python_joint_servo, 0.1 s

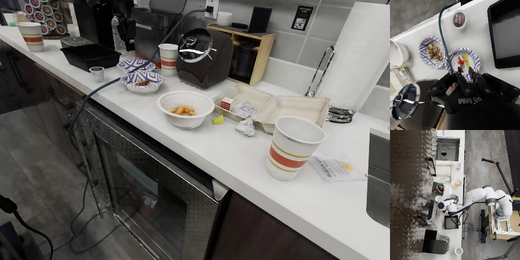R joints -4 34 14 -86 -27 111 31, 681 15 98, -6 -31 -95, 20 93 -31, 30. Camera 207 -687 304, 66 48 -58, 64 -76 10
arm.servo_j([-0.073, 0.586, 0.249, -1.505, -0.477, 1.946, 0.547])
arm.gripper.move(0.030)

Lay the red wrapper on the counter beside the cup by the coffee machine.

arm.servo_j([-0.057, 0.642, 0.235, -1.421, -0.495, 1.905, 0.540])
